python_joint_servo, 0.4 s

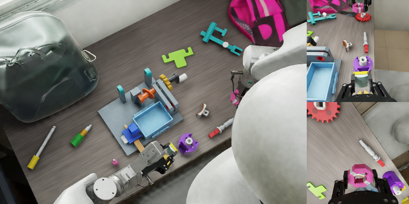R joints 96 59 -132 -125 -81 -55 23, 243 -219 147, -2 1 -100, -81 59 2, 49. L joints -58 58 124 -104 -39 -21 -6, 218 45 118, 11 -87 -48, -99 -13 1, 25. Camera 52 198 1220, 27 -16 -95, -51 -86 0
right.servo_j([1.682, 1.029, -2.312, -2.184, -1.419, -0.952, 0.402])
right.gripper.move(0.049)
left.servo_j([-1.006, 1.014, 2.170, -1.823, -0.683, -0.370, -0.106])
left.gripper.move(0.025)

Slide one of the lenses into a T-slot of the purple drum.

right.gripper.move(0.006)
left.servo_j([-0.900, 0.905, 2.147, -1.674, -0.671, -0.569, -0.077])
left.gripper.move(0.000)
